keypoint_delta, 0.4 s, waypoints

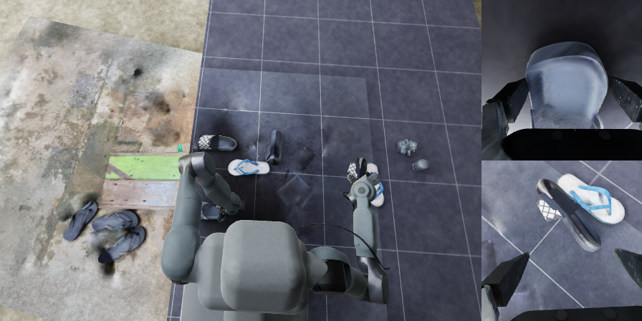R 614 1288 276, 37 88 29, 62 0 -78, 101. L -117 1528 165, -28 96 -3, 4 -2 -100, 87. Camera 1541, 1 95 30, 100 -1 0

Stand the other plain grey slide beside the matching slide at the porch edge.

R405550500499480503496472600 L493430488500500499499500499
